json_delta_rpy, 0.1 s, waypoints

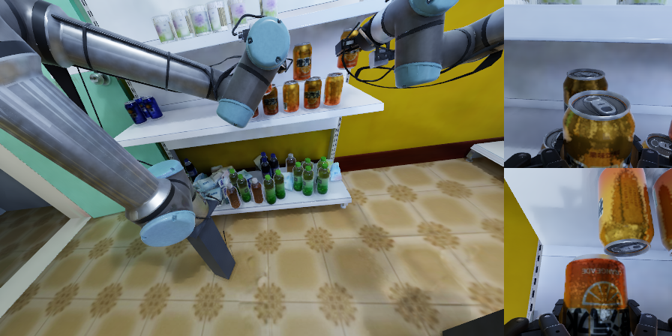R 539 -17 897, 86 38 -34, -41 91 0, 67. L 357 256 887, 88 37 -31, 39 -92 0, 67. Camera -261 41 997, 70 37 -61, 34 -92 -17

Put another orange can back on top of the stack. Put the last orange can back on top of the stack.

{"right": {"position": {"x": -6.1, "y": 16.2, "z": -2.0}, "rotation": {"roll": 0.0, "pitch": 0.1, "yaw": -1.1}, "grip": 0.31}, "left": {"position": {"x": 9.0, "y": -28.0, "z": 6.1}, "rotation": {"roll": 0.1, "pitch": 0.0, "yaw": 1.0}, "grip": 0.30}}
